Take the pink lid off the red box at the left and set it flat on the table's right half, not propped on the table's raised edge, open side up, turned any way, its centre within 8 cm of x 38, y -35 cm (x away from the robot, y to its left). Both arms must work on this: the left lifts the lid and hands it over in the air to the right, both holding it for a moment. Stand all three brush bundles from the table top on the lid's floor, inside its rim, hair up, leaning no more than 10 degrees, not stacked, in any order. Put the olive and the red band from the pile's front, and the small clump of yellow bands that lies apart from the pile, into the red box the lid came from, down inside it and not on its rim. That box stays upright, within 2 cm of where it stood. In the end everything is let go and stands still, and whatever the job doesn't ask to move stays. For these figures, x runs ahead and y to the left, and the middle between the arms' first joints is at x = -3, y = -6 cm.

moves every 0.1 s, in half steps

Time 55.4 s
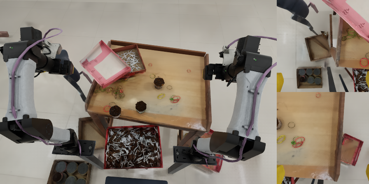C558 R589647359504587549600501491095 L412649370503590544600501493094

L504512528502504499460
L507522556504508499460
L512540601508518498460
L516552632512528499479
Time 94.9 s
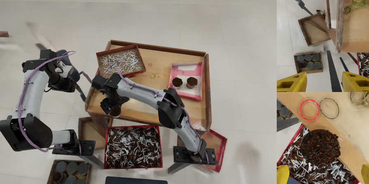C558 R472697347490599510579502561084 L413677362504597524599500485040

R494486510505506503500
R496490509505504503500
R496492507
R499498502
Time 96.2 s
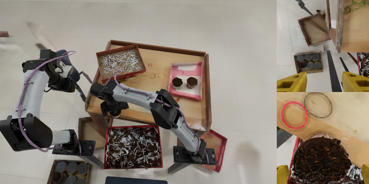C558 R471710346498599511594499533084 L413677362504597524599500485040

R492564502502516501500
R491538505503508503500
R490518503
R496514499
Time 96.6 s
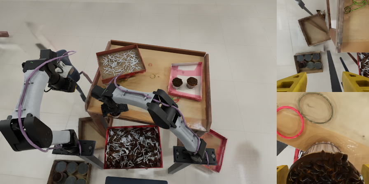C558 R470714347497599512596500528084 L413677362504597524599500485040

R501514498
R503514495
R505514495
R505514495
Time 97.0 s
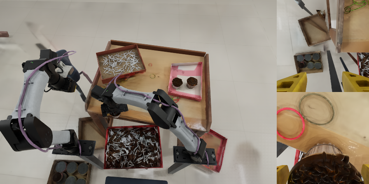C558 R470715347496599512596500527084 L413677362504597524599500485040

R505512495
R501510496
R499506498
R499504498
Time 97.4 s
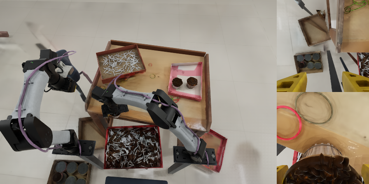C558 R470716347497599512596499527084 L413677362504597524599500485040

hold
hold
hold
R500500500500500500460
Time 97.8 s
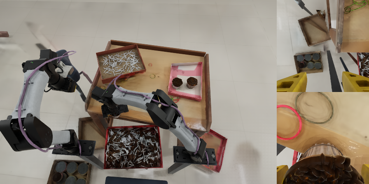C558 R470716347497599512596499528075 L413677362504597524599500485040

R500500500500500500460
R500500500500500500467
R500500500500500500481
R502500499500500500482
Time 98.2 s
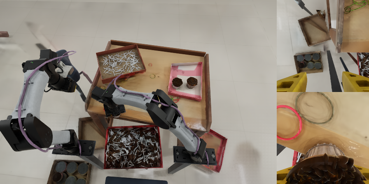C558 R470716347497599512596499528052 L413677362504597524599500485040

R499500498500500500482
R507470502
R512440507
R544424529500502500490
R573412554501504502490
R609414577504508505490
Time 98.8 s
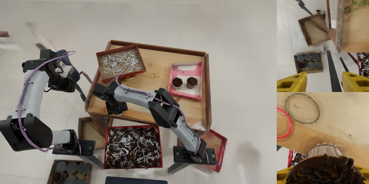C558 R476712350500599511596497526052 L413677362504597524599500485040

R634418593504510507490
R638428592504510507490
R627436591505506509490
R620444587505504509490
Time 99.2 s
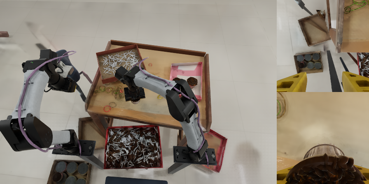C558 R500706365503599511599495516052 L413677362504597524599500485040

R619446585505504509490
R619444585505504509490
R621442584505504511490
R621442584505504511490
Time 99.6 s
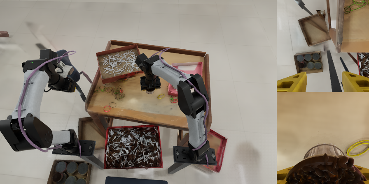C558 R522703380504599510600496507052 L413677362504597524599500485040

R621436584505504511490
R618432587507504510490
R618438587507504509490
R619454583502504506490
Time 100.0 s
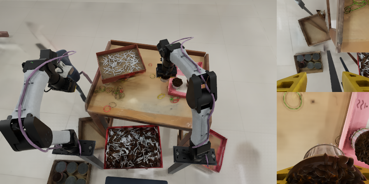C558 R543695396502599515600498499052 L413677362504597524599500485040

R622468578497502505490
R623478576495502505490
R624484573495500505490
R608516559497500505490
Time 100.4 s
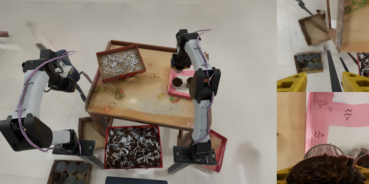C558 R563693409504599514600497493052 L413677362504597524599500485040

R590546545495498505490
R549572519495494505490
R519578517500492506490
R497564513504492507490
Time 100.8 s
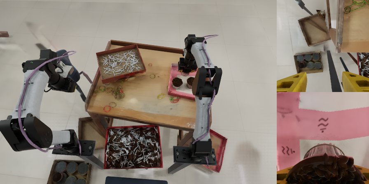C558 R576708412505600506600496491052 L413677362504597524599500485040

R493544521510494507490
R494518529517496508490
R494506529516496506490
R494496524514496506490
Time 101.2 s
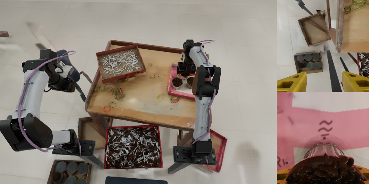C558 R576715412504600506600496492052 L413677362504597524599500485040

R494496524514498506490
R494498524514498506490
R494500524512498507490
R494500524512498507490
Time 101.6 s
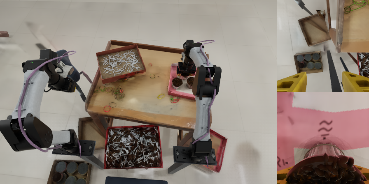C558 R576715412504600507600496492052 L413677362504597524599500485040

R494500524512498507490
R494500524512498507490
R494500524512498507490
R494500524510498507490
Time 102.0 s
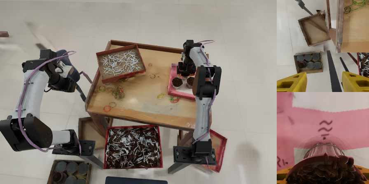C558 R576715412504600507600496492052 L413677362504597524599500485040

R494500524510498507490
R494498524512498507490
R494498523510498507490
R493500521510498506490
R495498512505498505490
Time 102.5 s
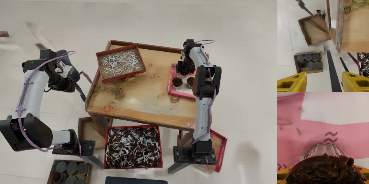C558 R575715416501599513600500493052 L413677362504597524599500485040

hold
R500498492
R501500489
R504500486495500497490
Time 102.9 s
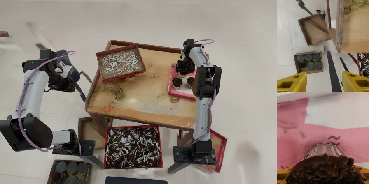C558 R574715417500599514600501494052 L413677362504597524599500485040

R505500488495500497490
R503500487495500497490
R503500489495500497490
R504498491
R502498491
R502498491
R502498491496500499522 L524514495498504501500
R502498493496500499522 L547528491496508501500
R502498493498500499517 L582550483494514502500
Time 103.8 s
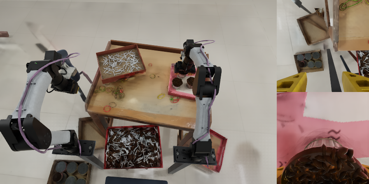C558 R574716414500599511600501494072 L418679360505598521598500480040

R502496506 L601562482494518502500
R501466512506500498500 L612568483495520504500
R501436512 L613570489495520504500
R504398505506500500500 L612570491495516504500
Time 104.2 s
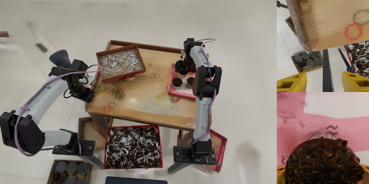C558 R575710415501599511600500494072 L437690355506599514593500462040

R507380496506498500500 L610574494495514504500
R516392460502496499500 L595566496497508503500
R527402432502494499500 L583556500500504500500
R541422403504494501500 L550534507
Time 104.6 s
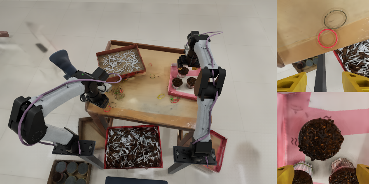C558 R577697409501599511600500496072 L453700352506599510588499453040

R550430399511492501500 L524520510502494499500
R553448402517490501500 L507510509502492501500
R551464417523488502500 L502510506501494502500
R545478429523488502500 L499510504
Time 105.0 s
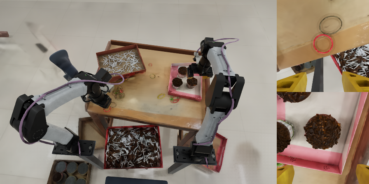C558 R586692387501600509600499498072 L454700353506599511589499455040

R538482442523490502500 L499510504
R521482479521492502500 L499508502
R506482507519492503500 L498506501
R496484524518494503500 L499504498
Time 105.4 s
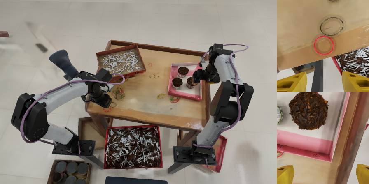C558 R591691380501599514600499501072 L454701354506599511590500456040

R494488523514496504500
R494488516511498503500
R494488514511498503500
R495488512509498504500
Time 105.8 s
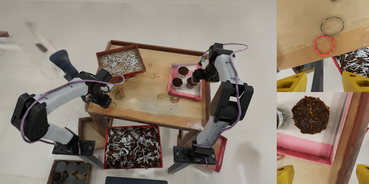C558 R591690382500599516600499502072 L454701353505599511590500456040

R496490507507500502500
R497492505
R499496502
hold
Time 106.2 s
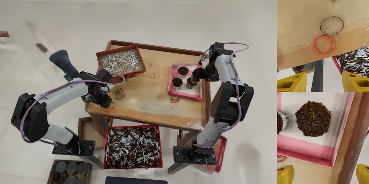C558 R590689383499598519600500502072 L454701353505599511590500456040

hold
hold
L501520504500518500526
L504542507500536500526
L504558507500554500515
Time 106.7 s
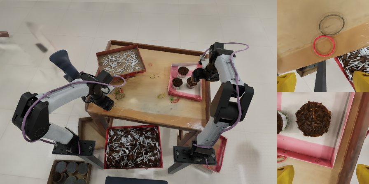C558 R590689383499598519600500502072 L454706353504599509586501449065

L510558512501564498500
L513558517504558493500
L514560519504546493500
L513548517504530491500
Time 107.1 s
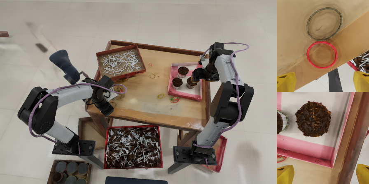C558 R590689383499598519600500502072 L454717353504600506570501429065

L515532517506518490500
L516516518506510490500
L513512515506506490500
L509512510502504493500
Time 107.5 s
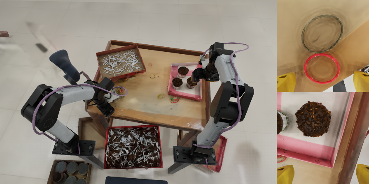C558 R590689383499598519600500502072 L455721354506599508567502426065

L505512505500504494500
L505510505500504494500
L505510505500502494500
L505510505
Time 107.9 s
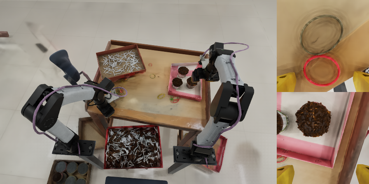C558 R590689383499598519600500502072 L455721354507599508566502425065

L505510505
L505510505
L505510505
L505510505
L505510505
L505510505
L505510505
L505510505
L505510505
L505510505
L505510505
L505510505
L505510505498502494467
L505510505498502494467
L502508508501502498480
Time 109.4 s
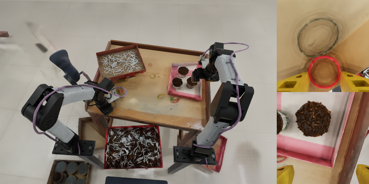C558 R590689383499598519600500502072 L456721354509599508566500425034

L499508504
L499508504
L499508504
L499508504
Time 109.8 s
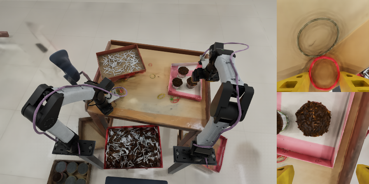C558 R590689383499598519600500502072 L456721354509599508566500425033

L492498502
L486488502
L475486499
L463484496
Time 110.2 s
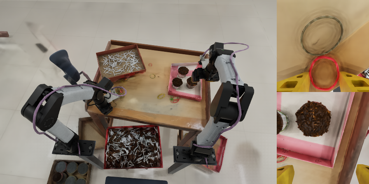C558 R590689383499598519600500502072 L455721355509599508566500425033

L471484494
L483484492
L495486495
L495486497
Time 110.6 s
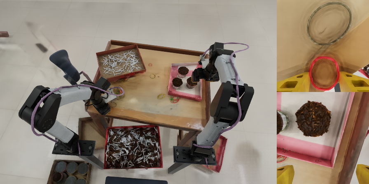C558 R590689383499598519600500502072 L452721354509599507566500425033

L495486497
L495486497
L498488499
L498492499
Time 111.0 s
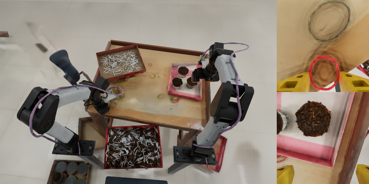C558 R590689383499598519600500502072 L451720354509599508566500424033

L500496500
hold
L501498502
L503496503
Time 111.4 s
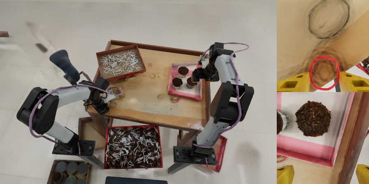C558 R590689383499598519600500502072 L451720353509599507565500424033

L503498503
L503498503
L503498503
L503498503
L503498503
L503498503
L503472503501498498476
L503444503501498498476
L504400513501498498487
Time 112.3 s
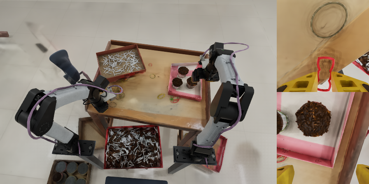C558 R590689383499598519600500502072 L452714355510599509565501424014

L504372522499496498495
L504370543498490499495
L502384558494486500495
L504414580492484500490
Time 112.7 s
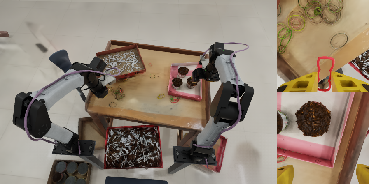C558 R590689383499598519600500502072 L454690367514597518569504428014

L509446597488482501490
L514468610489482499490
L519472619493480496490
L523474625494480493490
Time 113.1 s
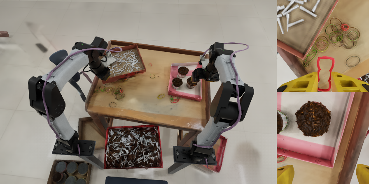C558 R590689383499598519600500502072 L457681388513597520576504435014

L524474630496478493490
L524504624494480493490
L522532614493482496490
L515582575489488497490
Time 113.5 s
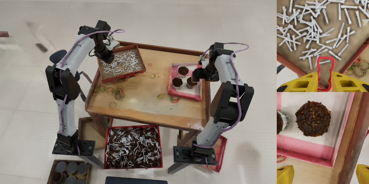C558 R590689383499598519600500502072 L461676409515595526581504441014

L509614547487492499490
L505618517487494499490
L507606519495496497490
L509576518
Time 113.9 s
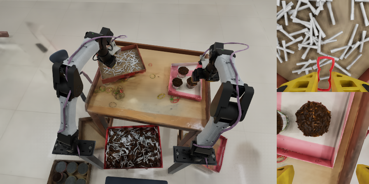C558 R590689383499598519600500502072 L461691412512597520582501443014

L510548520501496496490
L510526520503496495490
L509522516501496496490
L507524510
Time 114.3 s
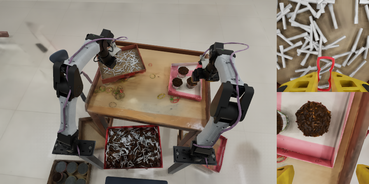C558 R590689383499598519600500502072 L461693414513597522582502443014

L507526509
L504526507
L502524501
L499516498
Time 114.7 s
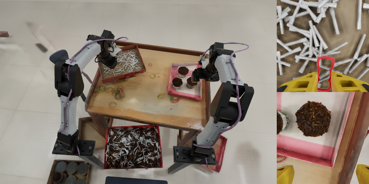C558 R590689383499598519600500502072 L462696415514597522583501444014

L499506498
hold
hold
hold
L499500498500502500535
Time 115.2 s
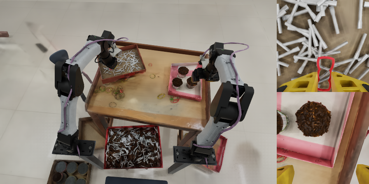C558 R590689383499598519600500502072 L462696415514597521583500445018

L500500500500502500535
L500500500500502500526
hold
hold
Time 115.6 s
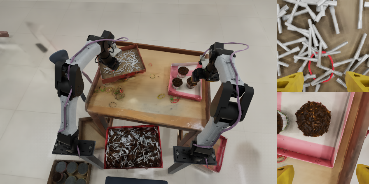C558 R590689383499598519600500502072 L462696415514597521583500445047

hold
L500472492
L500442485
L499436444497510503500
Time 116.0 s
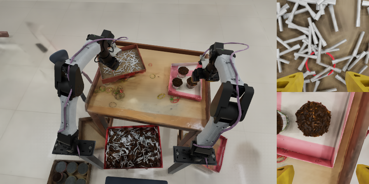C558 R590689383499598519600500502072 L462694414514597521583500444047

L501440406497516503500
L500466352491526507500
L503470327494534508500
L513474324498540507500
